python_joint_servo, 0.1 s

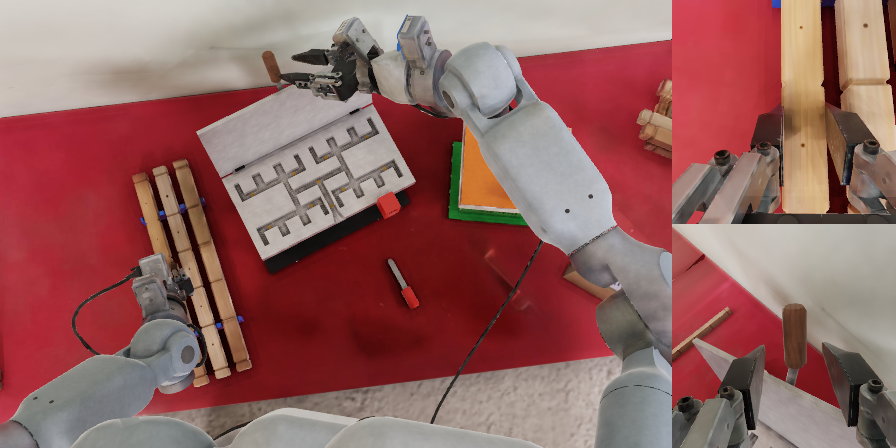R joints -13 77 -28 65 42 -31 -38, 562 205 349, 11 88 -46, 92 -27 -30, 39. L joints 85 -38 7 -95 -78 -9 -42, 277 404 30, 51 27 -82, 47 -88 0, 24. Camera 122 68 1431, 20 3 -98, 16 -99 0
right.servo_j([-0.226, 1.348, -0.486, 1.136, 0.741, -0.547, -0.671])
right.gripper.move(0.039)
left.servo_j([1.478, -0.661, 0.117, -1.659, -1.358, -0.156, -0.733])
left.gripper.move(0.024)

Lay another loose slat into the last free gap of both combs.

right.servo_j([-0.218, 1.393, -0.495, 1.083, 0.740, -0.548, -0.660])
left.servo_j([1.478, -0.667, 0.116, -1.657, -1.359, -0.160, -0.738])
left.gripper.move(0.039)
